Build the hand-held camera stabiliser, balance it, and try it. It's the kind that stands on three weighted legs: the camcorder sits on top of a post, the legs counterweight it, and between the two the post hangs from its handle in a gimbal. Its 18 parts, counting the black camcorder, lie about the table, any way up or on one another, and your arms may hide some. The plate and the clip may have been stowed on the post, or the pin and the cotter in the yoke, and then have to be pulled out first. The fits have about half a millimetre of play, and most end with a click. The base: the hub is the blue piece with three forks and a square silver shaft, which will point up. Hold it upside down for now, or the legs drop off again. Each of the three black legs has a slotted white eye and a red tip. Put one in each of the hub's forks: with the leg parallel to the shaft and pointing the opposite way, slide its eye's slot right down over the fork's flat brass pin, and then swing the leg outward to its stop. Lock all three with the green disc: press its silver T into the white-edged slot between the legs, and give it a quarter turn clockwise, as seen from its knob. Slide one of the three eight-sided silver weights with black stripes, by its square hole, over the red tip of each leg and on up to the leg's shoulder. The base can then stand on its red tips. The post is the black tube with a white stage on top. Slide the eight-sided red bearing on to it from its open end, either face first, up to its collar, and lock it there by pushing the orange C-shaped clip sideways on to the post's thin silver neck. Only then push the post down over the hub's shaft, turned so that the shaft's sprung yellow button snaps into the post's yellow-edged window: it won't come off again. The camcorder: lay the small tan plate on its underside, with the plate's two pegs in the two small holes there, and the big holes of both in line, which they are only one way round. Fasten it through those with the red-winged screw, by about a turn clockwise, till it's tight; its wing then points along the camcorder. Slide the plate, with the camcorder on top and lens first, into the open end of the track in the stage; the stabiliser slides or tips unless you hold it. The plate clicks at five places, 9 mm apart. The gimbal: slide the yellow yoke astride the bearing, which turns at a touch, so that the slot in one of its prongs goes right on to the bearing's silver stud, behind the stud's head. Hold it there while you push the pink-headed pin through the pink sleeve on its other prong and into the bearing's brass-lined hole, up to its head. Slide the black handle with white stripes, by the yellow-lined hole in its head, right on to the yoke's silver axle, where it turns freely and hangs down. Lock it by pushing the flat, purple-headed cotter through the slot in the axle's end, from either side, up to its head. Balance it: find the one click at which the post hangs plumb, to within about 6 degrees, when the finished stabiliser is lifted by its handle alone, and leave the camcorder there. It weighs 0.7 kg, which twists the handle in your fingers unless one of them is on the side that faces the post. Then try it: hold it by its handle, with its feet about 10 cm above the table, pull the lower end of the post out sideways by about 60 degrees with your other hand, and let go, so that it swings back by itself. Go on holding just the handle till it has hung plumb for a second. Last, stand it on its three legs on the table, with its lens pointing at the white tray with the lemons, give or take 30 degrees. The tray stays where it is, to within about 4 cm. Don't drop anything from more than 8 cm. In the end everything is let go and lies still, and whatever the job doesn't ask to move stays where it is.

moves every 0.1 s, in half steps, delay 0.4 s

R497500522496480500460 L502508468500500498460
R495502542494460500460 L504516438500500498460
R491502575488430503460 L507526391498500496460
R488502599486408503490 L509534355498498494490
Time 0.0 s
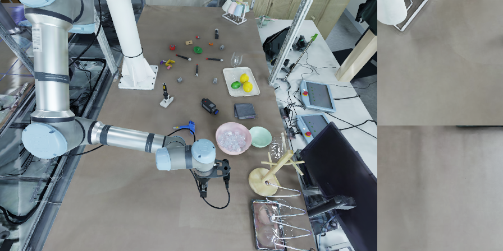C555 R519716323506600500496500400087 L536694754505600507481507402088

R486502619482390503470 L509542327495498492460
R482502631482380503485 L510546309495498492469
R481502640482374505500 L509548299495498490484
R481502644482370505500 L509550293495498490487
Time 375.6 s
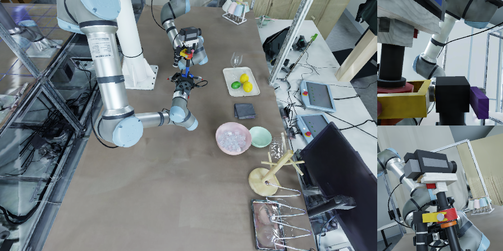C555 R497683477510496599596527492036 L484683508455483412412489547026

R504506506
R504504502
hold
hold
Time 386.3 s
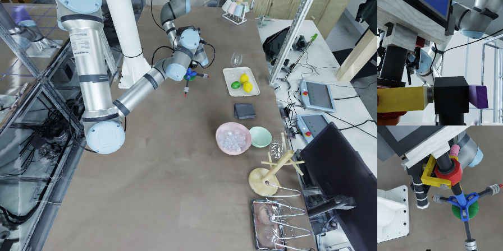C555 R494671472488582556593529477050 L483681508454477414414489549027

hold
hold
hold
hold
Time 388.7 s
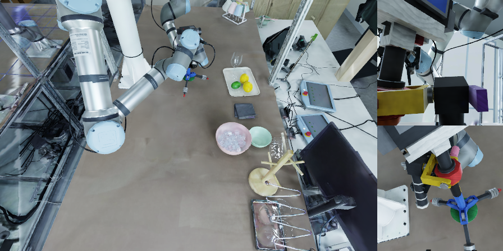C555 R494671472488582556593529477050 L483681508454477414414489549027

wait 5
L500500500502500500490
L502502502506500498490
L502502504510502495490
L502502506514502493490
L505504508516502493490
L505504508517504491490
L505504508519504491490
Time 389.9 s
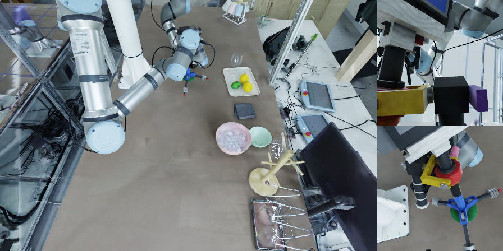C555 R494671472488582556593529477050 L483681508454478414414489549027

L505504508519504491490
L505504508519504491490
L505504510519504491490
L505504510519504491490
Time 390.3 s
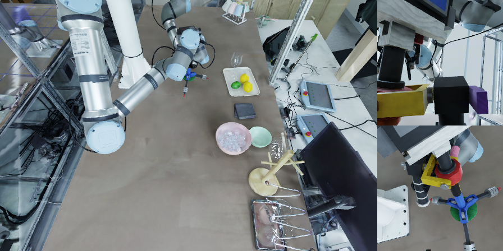C555 R494671472488582556593529477050 L484681509452485413414488549027

L505504510519504491490
L505504510519504491490
L505502510519504491490
L505502510517502491490
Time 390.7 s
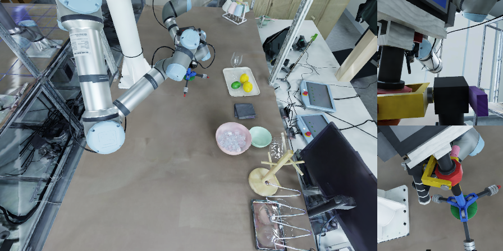C555 R494671472488582556593529477050 L484682510450494413414487550027

L505502510517502491490
L505504510517502491490
L505504510519504491490
L505504508519504491490
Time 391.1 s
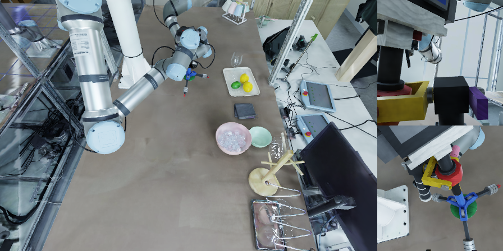C555 R494671472488582556593529477050 L485682511449504414415487550027

L505504508519504491490
L503516508515504491490
L503530508514502493490
L502550506510502495490
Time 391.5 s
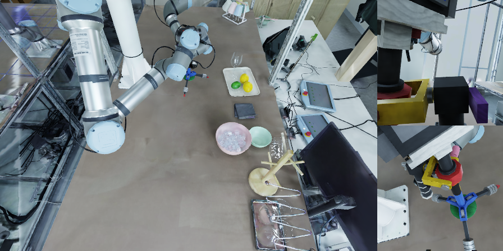C555 R494671472488582556593529477050 L485683512448512415415486550027

L502568504506502496490
L502580502
L498588498
L498582496
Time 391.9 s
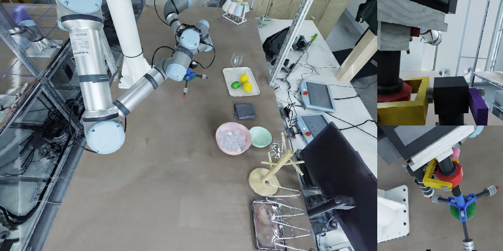C555 R494671472488582556593529477050 L485685513448519417415486550027

L498578496
L496564494
L493552492
L491542489
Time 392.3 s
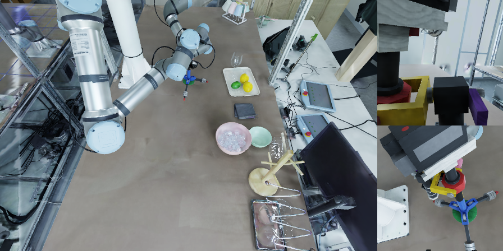C555 R494671472488582556593529477050 L486695513447521418415486551027

L491534485
L491530483
L489526481
L489522483
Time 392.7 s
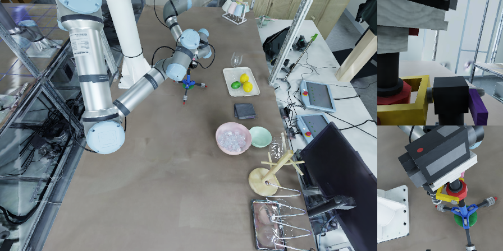C555 R494671472488582556593529477050 L486703513447522418415486551027

L489520485
L491514489
L493510490
L496506494
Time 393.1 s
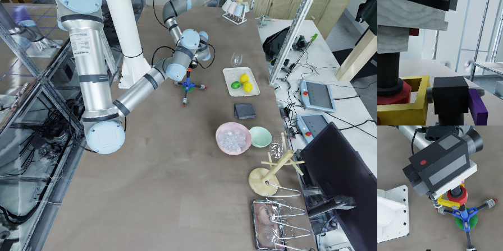C555 R494671472488582556593529477050 L485706511447522418415486551027

L496504496
L496504496
L498502498
L498502498
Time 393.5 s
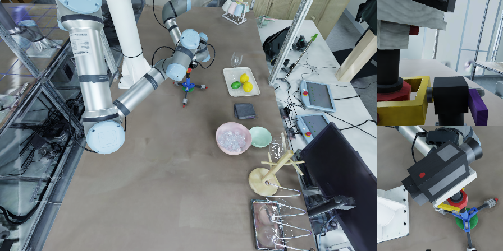C555 R494671472488582556593529477050 L484708510448521418415486551027

hold
hold
hold
hold
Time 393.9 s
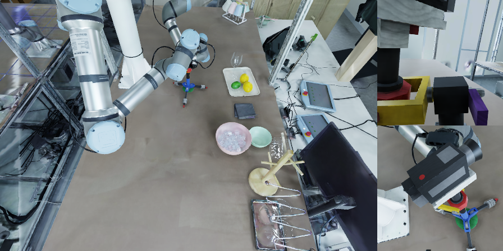C555 R494671472488582556593529477050 L484708510447521418415486551027

L502504500500500494490
L506508498497500486490
L512514497494500476490
L516518499494498466490
L520522499493498460490
L520524499493498456490
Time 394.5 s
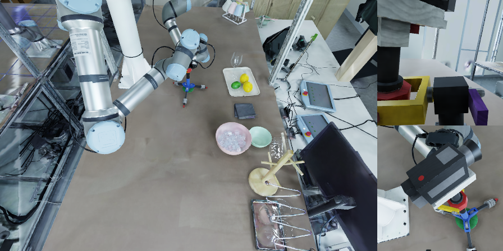C555 R494671472488582556593529477050 L484708509448522418415487551027

L522526499493500454490
L522526499491500454490
L520524499493500458490
L518522499494500462490
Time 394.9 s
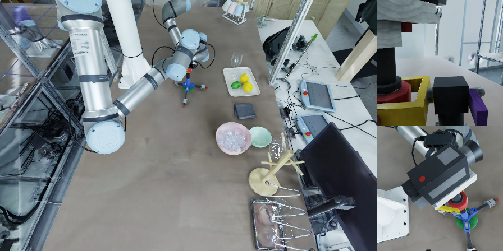C555 R494671472488582556593529477050 L486710509451526417414498551027

L514516501496500472490
L510510501497500482490
L506506502497500490490
L502504502
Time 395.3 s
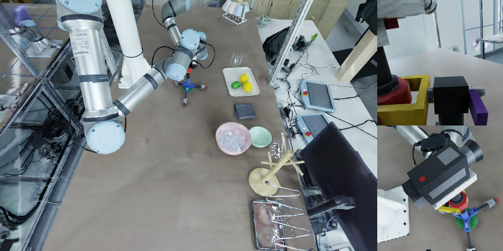C555 R494671472488582556593529477050 L488713508457532416415518550027

hold
hold
hold
hold
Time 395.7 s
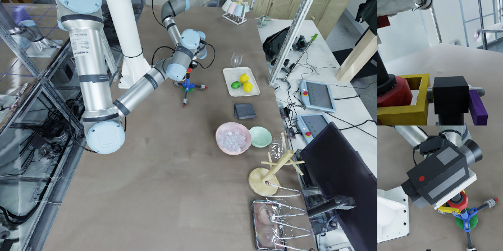C555 R494671472488582556593529477050 L489714508459534415417524550027

L500500502500500500514
L500500502500500500511
L500498500500500500511
L500498500500500500511
